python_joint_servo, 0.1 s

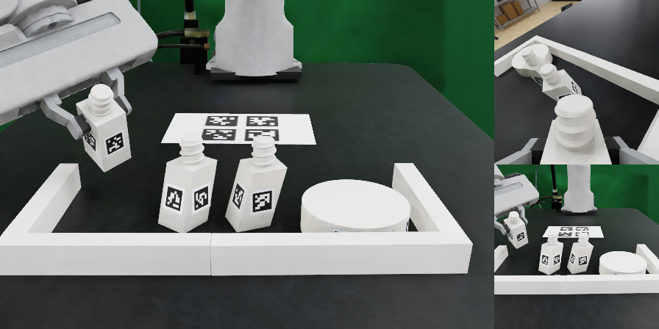R joints -53 32 26 -123 50 144 -66, 528 -189 91, 37 53 -76, 64 -74 -20, 34. Camera 1058 -64 261, -92 4 -39, 5 100 0
arm.servo_j([-0.924, 0.555, 0.459, -2.152, 0.881, 2.519, -1.156])
arm.gripper.move(0.034)

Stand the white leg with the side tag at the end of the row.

arm.servo_j([-1.006, 0.633, 0.531, -2.101, 0.978, 2.464, -1.353])
arm.gripper.move(0.024)
